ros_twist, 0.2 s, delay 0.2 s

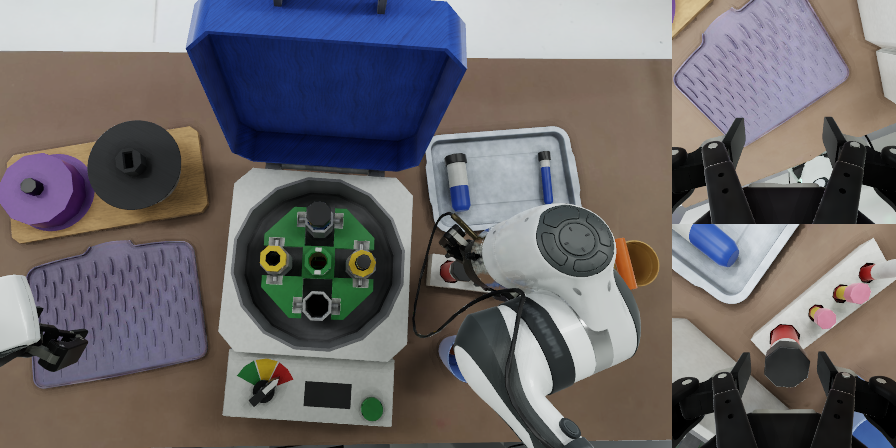R 487 -226 117, -1 -2 -100, -72 -69 2, 65. L 400 359 272, -1 0 -100, -44 -90 0, 65. Camera 444 9 851, 16 -2 -99, 0 -100 2

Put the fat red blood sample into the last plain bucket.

right_twist: {linear: {x: -0.002, y: -0.001, z: 0.003}, angular: {x: 0.00, y: 0.00, z: 0.00}}
right_gripper: {position: 0.064}
left_twist: {linear: {x: 0.000, y: 0.000, z: 0.000}, angular: {x: 0.00, y: 0.00, z: 0.00}}
left_gripper: {position: 0.065}
